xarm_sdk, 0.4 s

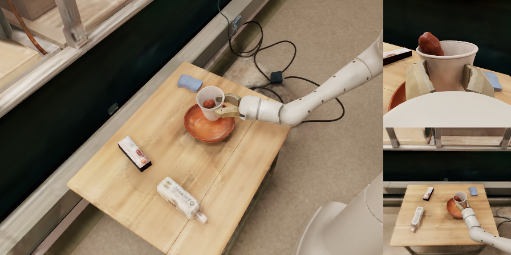R 627 -127 154, 97 21 -12, 23 -96 17, 87. Camera 278 620 1045, 32 -53 -78, -85 -52 0
arm.set_servo_cartesian([627.1, -127.5, 154.0, 124.9, -78.2, 68.1])
arm.set_gripper_position(516)

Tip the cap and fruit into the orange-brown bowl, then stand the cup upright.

arm.set_servo_cartesian([611.5, -197.0, 161.3, 99.6, -53.5, 86.9])
arm.set_gripper_position(275)
